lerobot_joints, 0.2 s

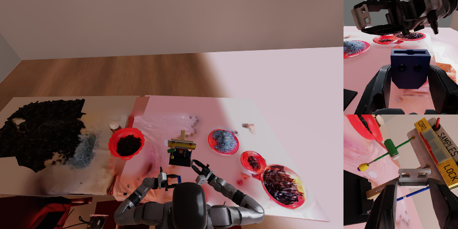R joints -21 -70 41 -29 -3 -9 -15, 271 -51 202, 65 76 1, 36 -31 88, 33. L joints -3 58 -24 -22 -47 -12 -47, 184 30 161, 14 -99 0, -99 -14 0, 37. Camera -116 58 1077, 65 3 -76, 6 -100 1
{"right_j1.pos": -20.5, "right_j2.pos": -69.8, "right_j3.pos": 41.1, "right_j4.pos": -28.7, "right_j5.pos": -3.5, "right_j6.pos": -8.8, "right_j7.pos": -15.3, "right_grip.pos": 41, "left_j1.pos": -2.7, "left_j2.pos": 58.1, "left_j3.pos": -23.9, "left_j4.pos": -22.3, "left_j5.pos": -47.0, "left_j6.pos": -11.6, "left_j7.pos": -47.5, "left_grip.pos": 46}

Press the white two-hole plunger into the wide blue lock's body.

{"right_j1.pos": -19.4, "right_j2.pos": -67.5, "right_j3.pos": 40.9, "right_j4.pos": -33.3, "right_j5.pos": -21.0, "right_j6.pos": -4.2, "right_j7.pos": -24.6, "right_grip.pos": 28, "left_j1.pos": -2.7, "left_j2.pos": 58.1, "left_j3.pos": -23.9, "left_j4.pos": -22.3, "left_j5.pos": -47.0, "left_j6.pos": -11.6, "left_j7.pos": -47.5, "left_grip.pos": 31}
